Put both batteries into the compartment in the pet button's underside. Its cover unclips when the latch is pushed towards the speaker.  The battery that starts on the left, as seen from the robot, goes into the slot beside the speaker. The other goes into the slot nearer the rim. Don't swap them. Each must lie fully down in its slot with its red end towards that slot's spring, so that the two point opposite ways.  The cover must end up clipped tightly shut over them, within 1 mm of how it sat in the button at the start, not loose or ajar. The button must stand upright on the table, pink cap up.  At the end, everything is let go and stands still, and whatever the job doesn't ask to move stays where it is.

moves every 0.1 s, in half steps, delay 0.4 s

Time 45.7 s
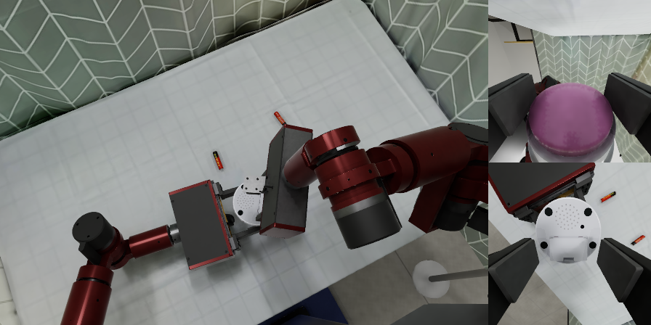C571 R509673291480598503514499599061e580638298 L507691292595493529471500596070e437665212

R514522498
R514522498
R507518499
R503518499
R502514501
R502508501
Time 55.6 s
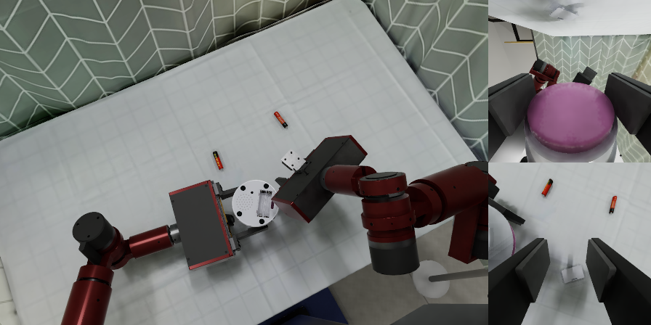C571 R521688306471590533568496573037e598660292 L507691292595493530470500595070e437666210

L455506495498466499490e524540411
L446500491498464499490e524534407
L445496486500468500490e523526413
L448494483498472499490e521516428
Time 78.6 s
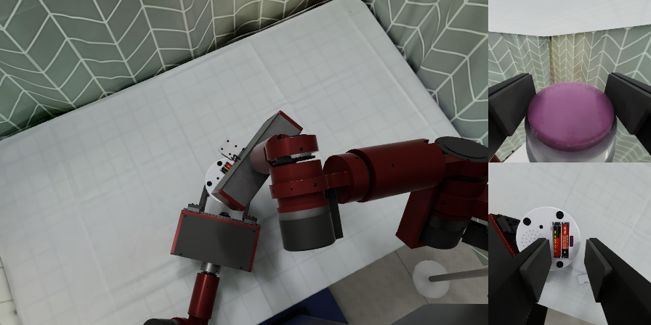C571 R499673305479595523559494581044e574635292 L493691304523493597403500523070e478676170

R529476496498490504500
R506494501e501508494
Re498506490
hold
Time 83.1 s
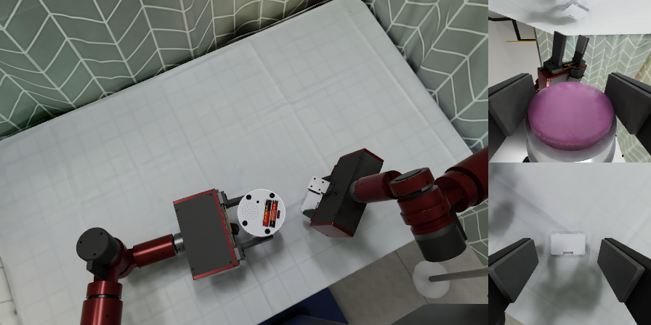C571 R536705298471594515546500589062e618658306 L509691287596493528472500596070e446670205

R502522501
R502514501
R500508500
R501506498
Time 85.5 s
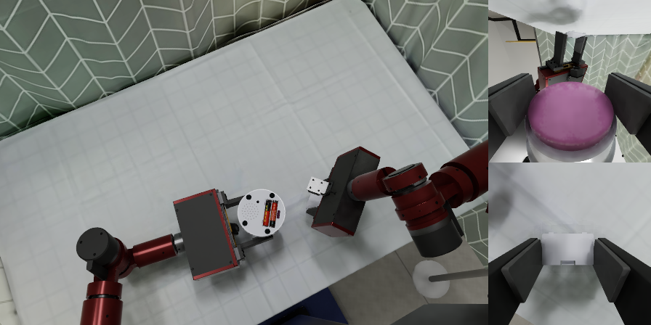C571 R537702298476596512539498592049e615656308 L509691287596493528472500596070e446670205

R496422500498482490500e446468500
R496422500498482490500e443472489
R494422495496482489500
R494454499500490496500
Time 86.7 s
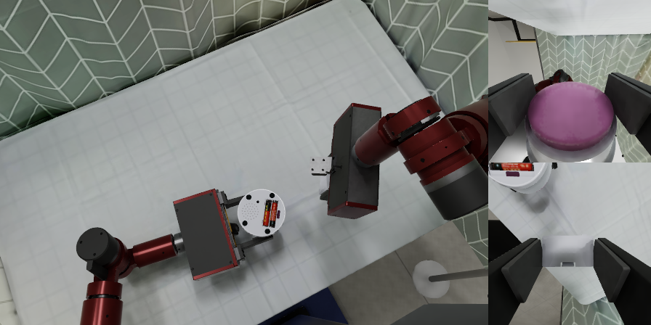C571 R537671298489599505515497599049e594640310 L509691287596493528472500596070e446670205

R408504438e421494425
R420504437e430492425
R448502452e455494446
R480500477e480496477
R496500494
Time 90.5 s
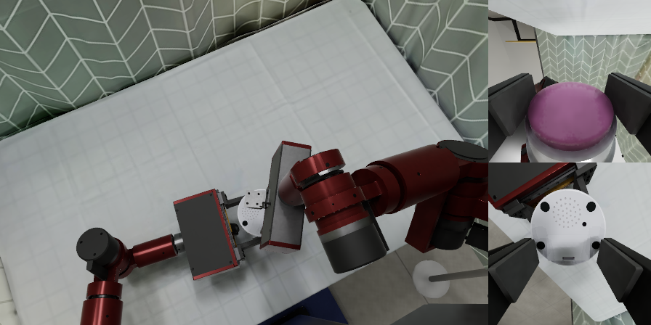C571 R511676286489599505517497599060e576639292 L509691287596493528472500596070e446670205

R499504502500500500462
R499510502501500498462
R500514500501500498478
R498516499500500500495
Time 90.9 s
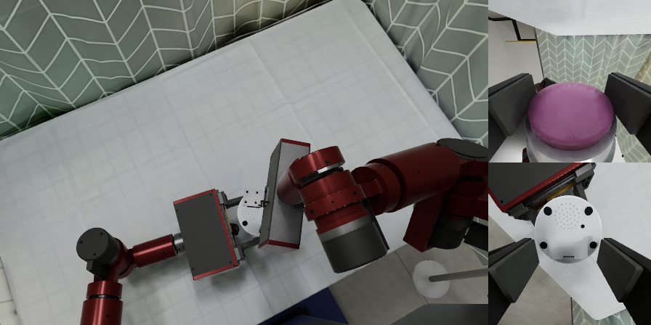C571 R511674286489599505516497599060e575638292 L509691287596493528472500596070e446670205

R499516502
R499514502
R500512500
R502512501
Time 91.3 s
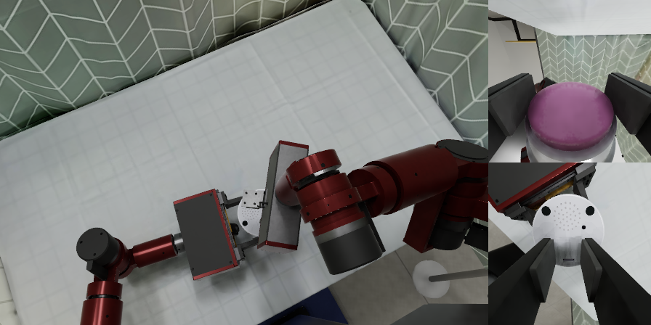C571 R510676286489599505517497599025e576638292 L509691287596493528472500596070e446670205

R502510501
R502508501
hold
hold
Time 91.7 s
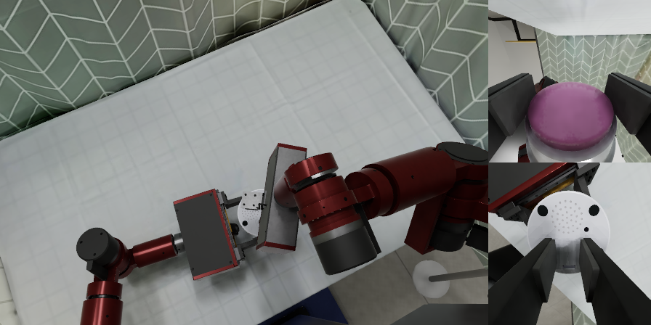C571 R510679286489599505517497599023e576640292 L509691287596493528472500596070e446670205

R496492500
R490484502
R483490503e488476505
R478498504
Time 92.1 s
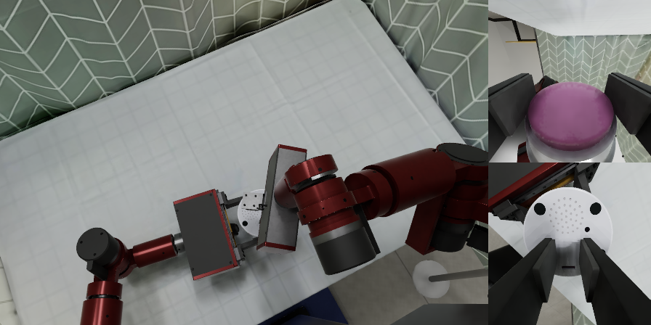C571 R510680286489599505517497599023e577640292 L509691287596493528472500596070e446670205

R486498506
R495504502
R497510501
R500512500
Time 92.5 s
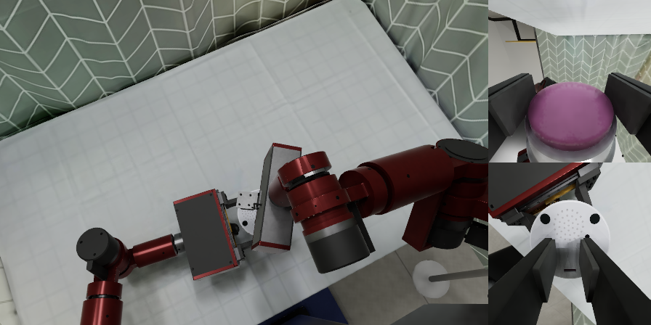C571 R508679286489599505517497599023e575638292 L509691287596493528472500596070e446670205

R500510500
R500506500
hold
R500492500
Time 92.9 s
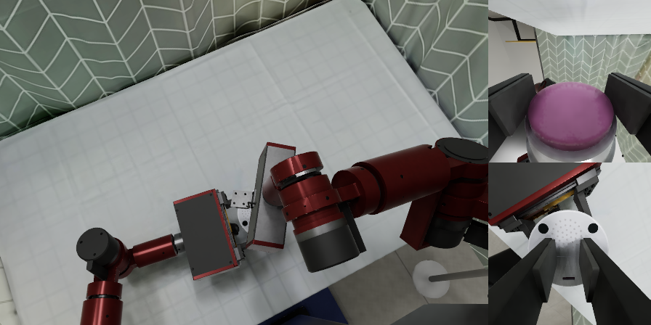C571 R506680287489599505517497599023e574636292 L509691287596493528472500596070e446670205

R500484500
R504482500500498500538
R509484500500498500538
R512486499500500500523
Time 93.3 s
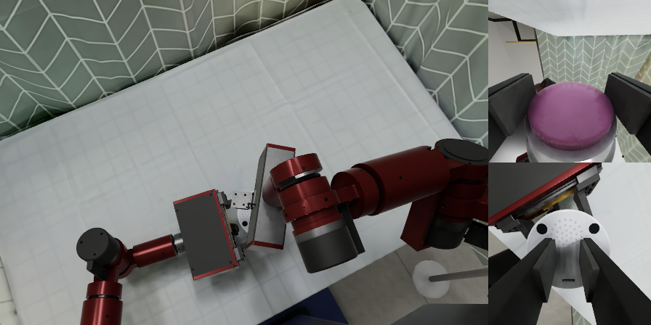C571 R506680287489599505517497599023e575637292 L509691287596493528472500596070e446670205

R513486497
R515486496
R515484496
R507490499
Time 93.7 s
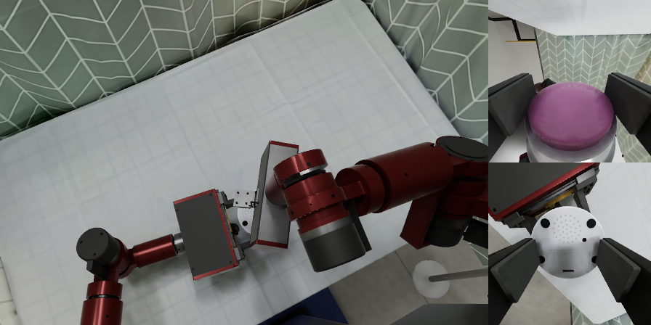C571 R508677286489599505516497599060e574636292 L509691287596493528472500596070e446670205

hold
hold
hold
R505498503499502502500e504504504
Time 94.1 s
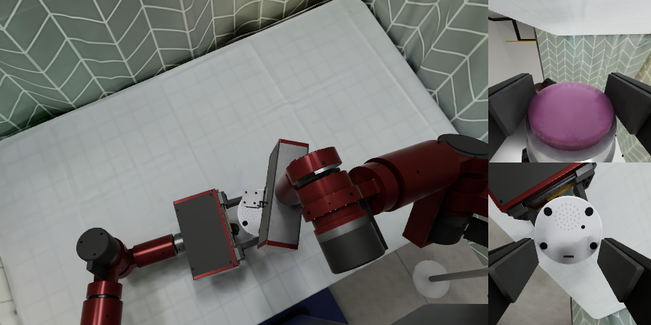C571 R510674286489599505516497599061e575636293 L509691287596493528472500596070e446670205

R519492512499510502500e514508516
R536486522498520504500e526510529
R553480533499528506500e538514539
R567478540499532506500e549518545
R578476546501536507500e557518547
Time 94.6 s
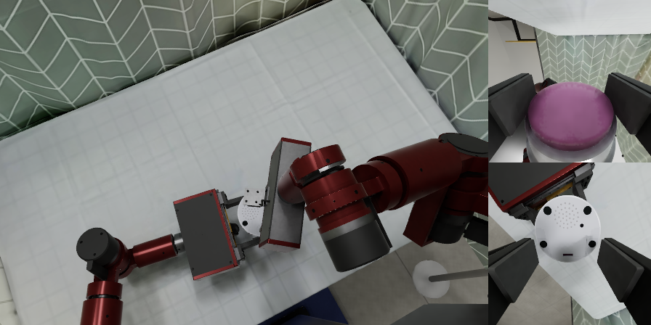C571 R512673286489599505518497598061e577637295 L509691287596493528472500596070e446670205

R588476548503538508500e563516547
R590476547504538509500e565516544
R585478545506534510500e562514538
R576484536506528510500e556510530
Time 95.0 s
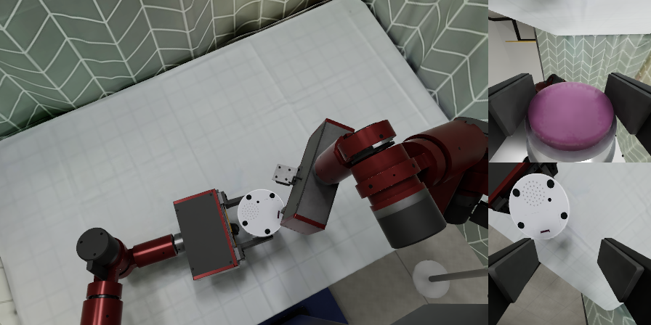C571 R524669293486599507539499592061e585639302 L509691287596493528472500596070e446670205

R560488528504522506500e545508522
R537494516503514504500e525504513
R514498507501506503500e511502505
hold
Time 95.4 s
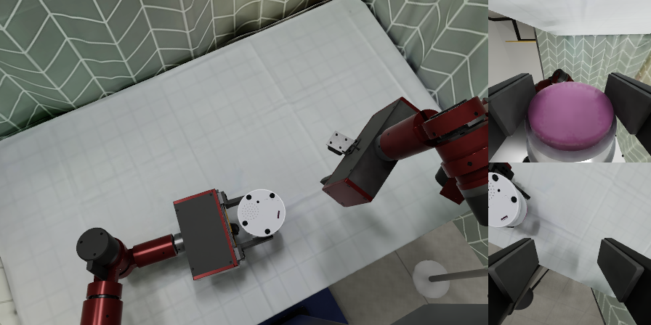C571 R542664302482597515562500578061e596642311 L509691287596493528472500596070e446670205

hold
hold
hold
L500500500502498501490e501500498
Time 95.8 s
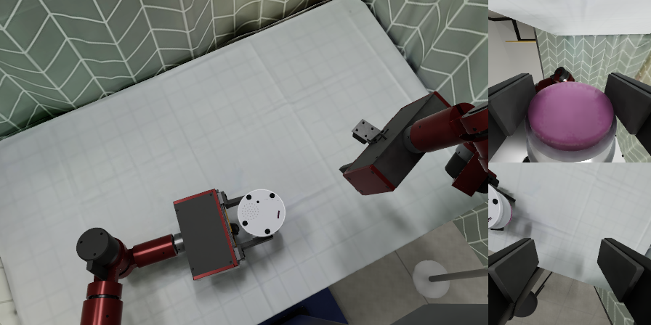C571 R548663305481597518569500572061e602643313 L509691287596493528472500596070e446670205

L499500502505498503490e501502498
L499500502510498503490e502500501
L498498504513498504490e503500499
L496498503517496506490e504502497
L496498503523496507490e505504494
L496498503527494509490e507504495
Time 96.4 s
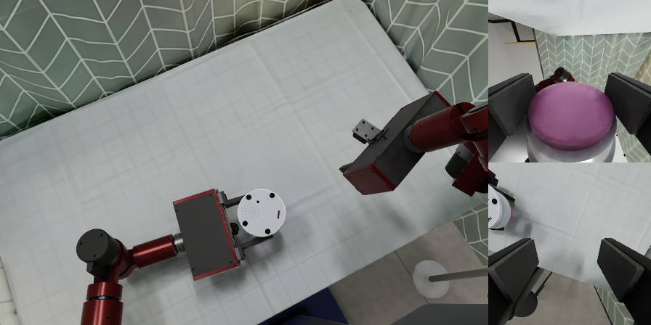C571 R548663305481597518569500572061e602643313 L509690287595493529471497596070e446671204

L495496506530492511490e506504492
L493498505532492512490e506504492
L491498504536492513490e508504493
L490496506539492515490e508504493
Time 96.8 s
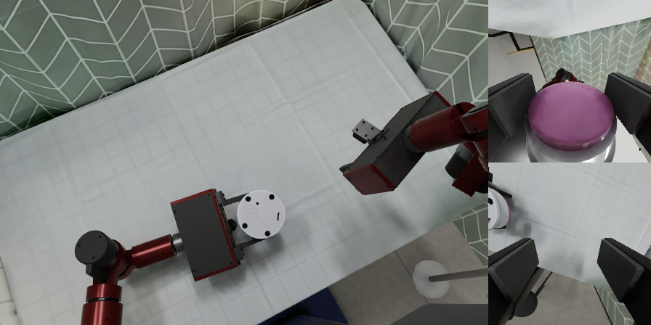C571 R548663305481597518569500572061e602643313 L508690288595494531468481593070e447671204

L489496508541492516490e509504491
L487496507543490517490e510506489
L486496506544488520490e512506486
L484498505546488521490e512506486
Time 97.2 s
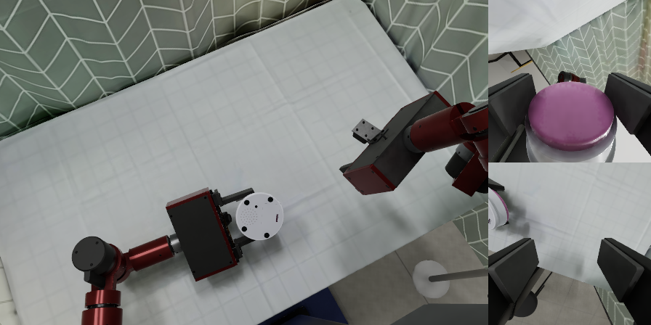C571 R548663305481597518569500572061e602643313 L506689289594494535467454582070e449672201

L483496507547488522490e511506487
L482496509548488524490e511506487
L481498506549488527490e512506486
L478498504548488529490e513506484
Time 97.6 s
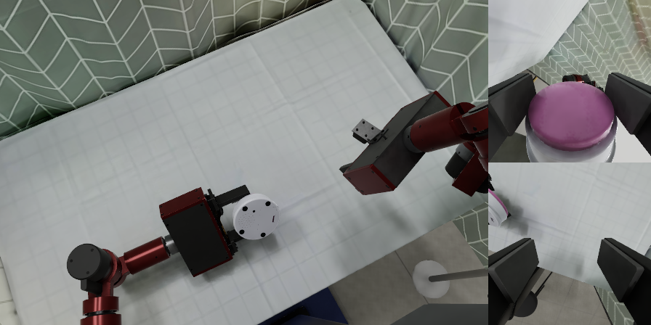C571 R548663305481597518569500573061e602643313 L503689291591495540470425559070e451674199

L475496505548486529490e513506484
L475496505547486530490e513506484
L475498505546488532490e513504484
L473498504546488532490e512504486
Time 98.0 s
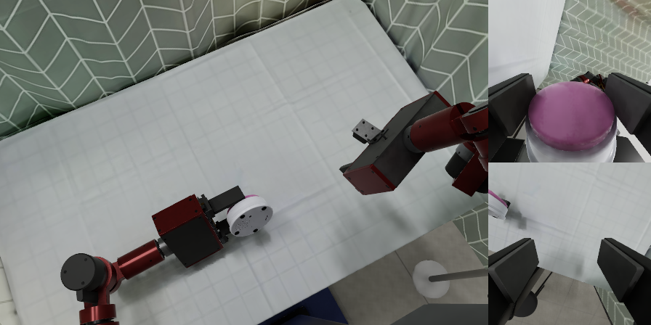C571 R548663305481597518569500573061e602643313 L499688292588496547483404524070e453675196

L471498504546486534490e513504484
L472500502544486533490e513504482
L470500501543488535490e512504486
L470500501540488536490e512502486
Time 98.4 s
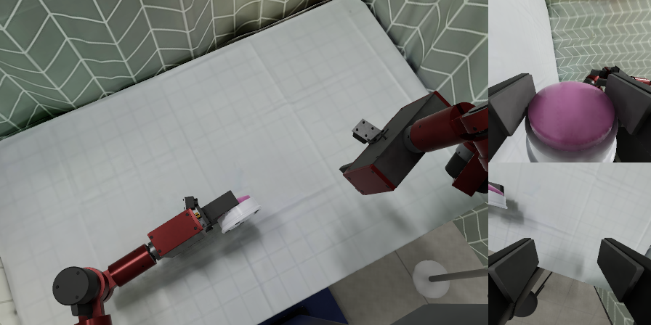C571 R548663305481597518569500573061e602643313 L494687294584499554507401487070e456676193

L470498501538488535490e512502486
L470500498537490534490e511502487
L470500498534490535490e511502487
L472500497532490534490e512502486
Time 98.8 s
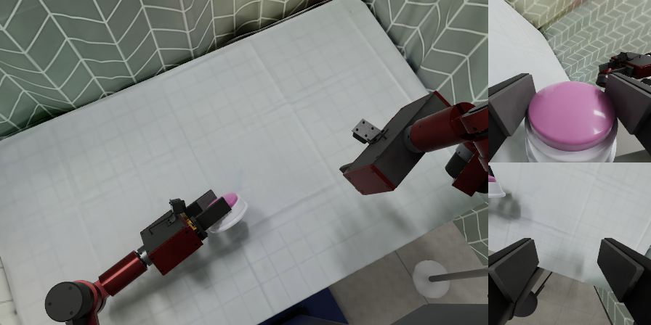C571 R548663305481597518569500573061e602643313 L487687294578501562535417457070e458677189

L473500496530490533490e511502487
L472500497527492531490e510502489
L475500496525492530490e507502490
L477500497522492527490e508502488
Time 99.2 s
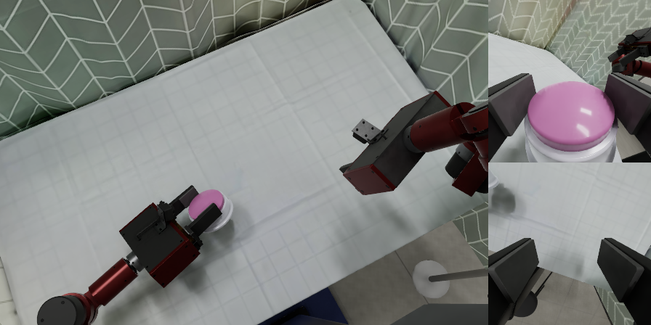C571 R548663305481597518569500573061e602643313 L481687294573503569558444441070e460677187

L480500495519494525490e507500490
L480500495517494524490e506500492
L482500496515496519490e505500494
L486500497513496515490e504500496
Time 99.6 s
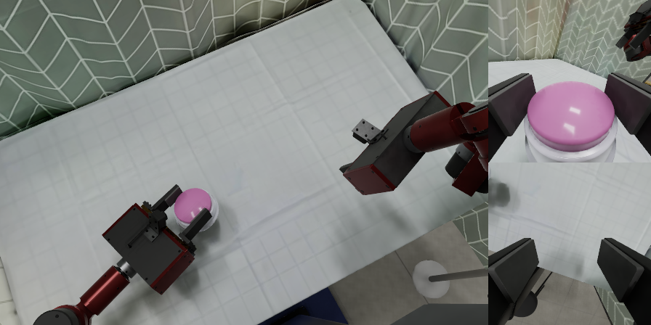C571 R548663305481597518569500573061e602643313 L475687294567505574572472436070e462677184

L489500499509496513490e504500496
L493500496506498510490e502500496
L496500498504500506490e501500498
Le500500500
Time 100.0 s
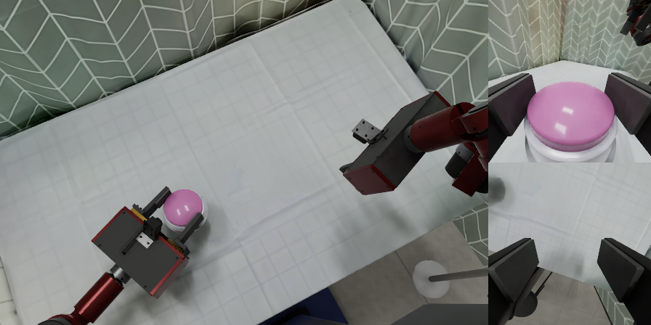C571 R548663305481597518569500573061e602643313 L471687293563506577577493437070e464678182

hold
hold
hold
hold
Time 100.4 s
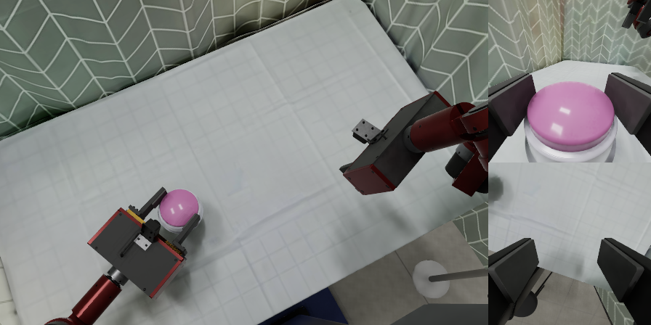C571 R548663305481597518569500573061e602643313 L470687292562507578578500438070e464678182

L500512500
L500524500
L498528499
L498524499
L500524500
L500528500
L500528500
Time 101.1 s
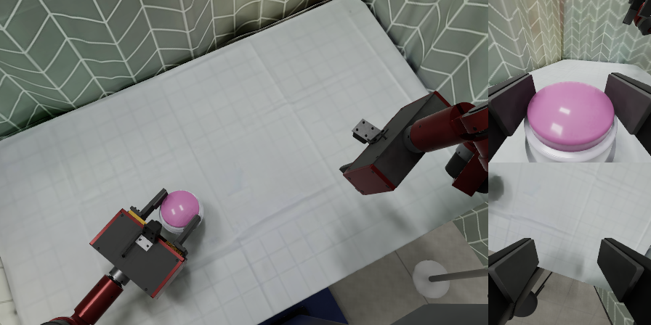C571 R548663305481597518569500573061e602643313 L470690292562507578578500438070e464678182

L500526500
L500526500
L500528500
L498520499
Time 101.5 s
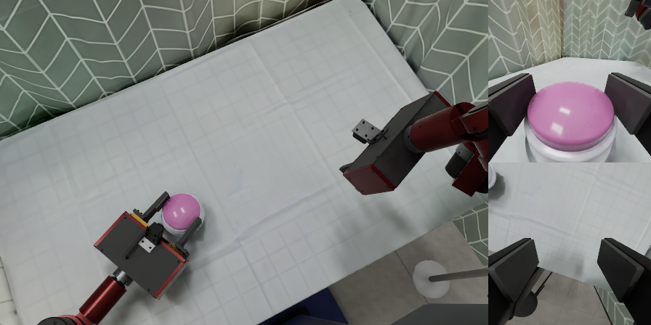C571 R548663305481597518569500573061e602643313 L470695292562507578578500438070e462678182

L498514499
L500512500
L500510500
L500508500
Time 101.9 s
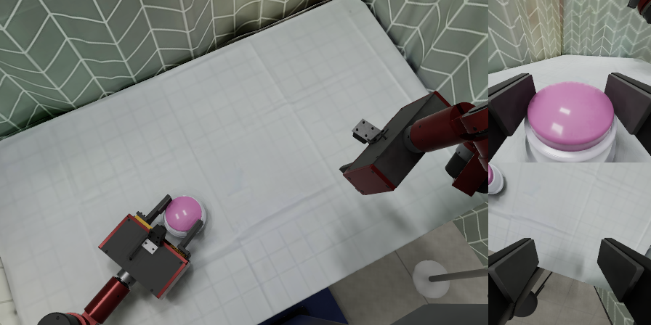C571 R548663305481597518569500573061e602643313 L470701292562507578578500438070e461678182

hold
hold
L500500500500500500514
L499500502500500500509
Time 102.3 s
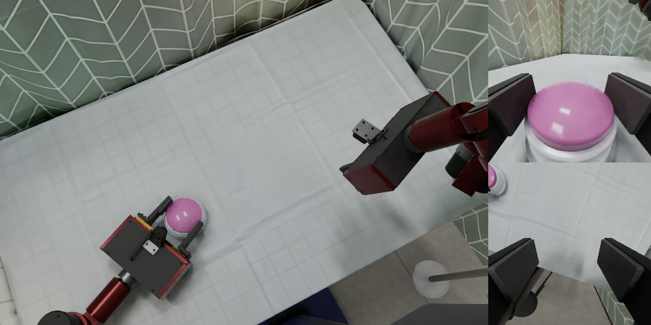C571 R548663305481597518569500573061e602643313 L470703292562507578578500438070e460678182

L500500500500500500506
hold
hold
hold
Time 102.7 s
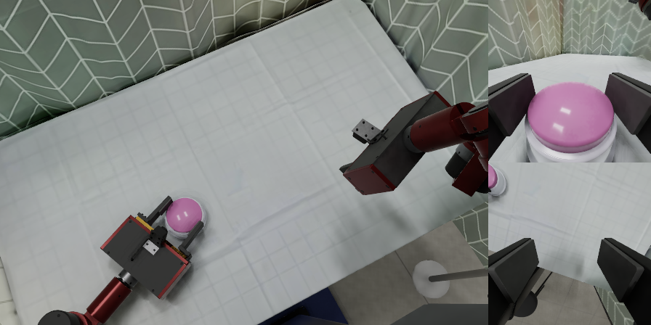C571 R548663305481597518569500573061e602643313 L470703292562507578578500438076e460678183

hold
L498492499
L496484498
L493470492
L491458487
L487440482
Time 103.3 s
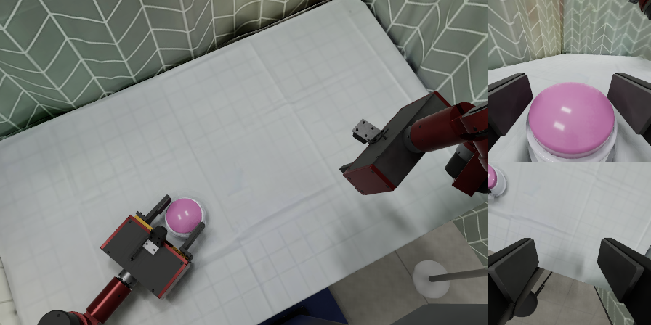C571 R548663305481597518569500573061e602643313 L470703292562507578578500438078e460678182

L484426479
L491456487
L499490497
hold
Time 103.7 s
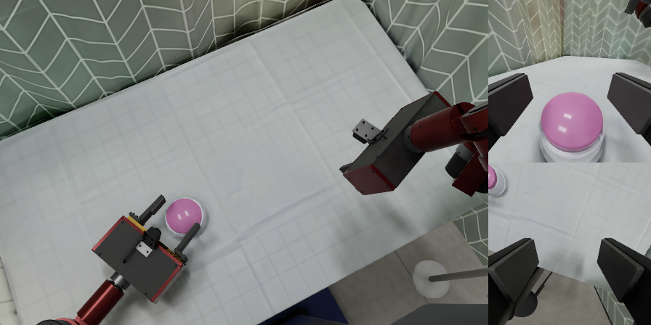C571 R548663305481597518569500573061e602643313 L468695290562507578578500438078e461678181

hold
hold
hold
hold
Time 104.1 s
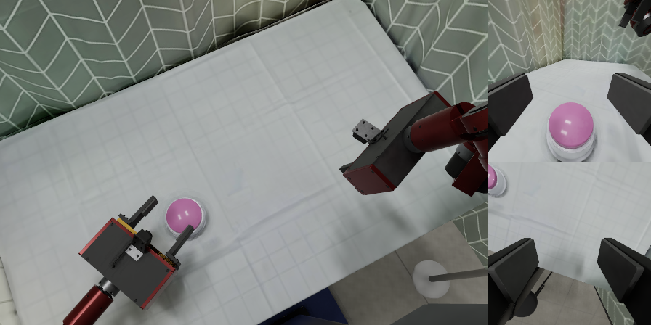C571 R548663305481597518569500573061e602643313 L466688288562507578578500438078e462678179

hold
hold
hold
hold
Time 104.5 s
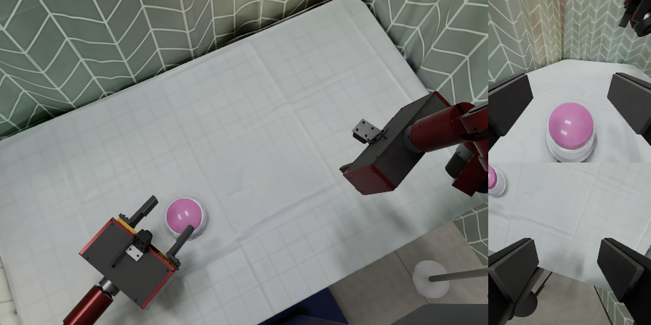C571 R548663305481597518569500573061e602643313 L466688288562507578578500438078e462678179

hold
hold
hold
hold
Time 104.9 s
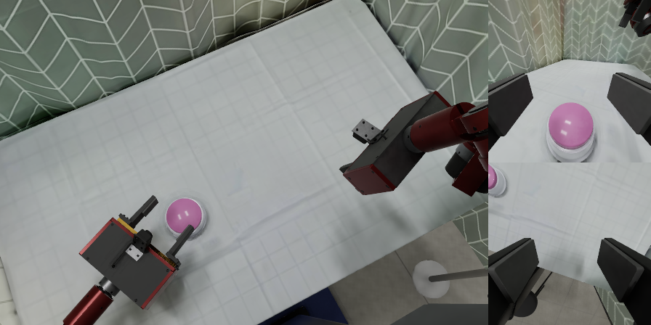C571 R548663305481597518569500573061e602643313 L466688288562507578578500438078e462678179

done
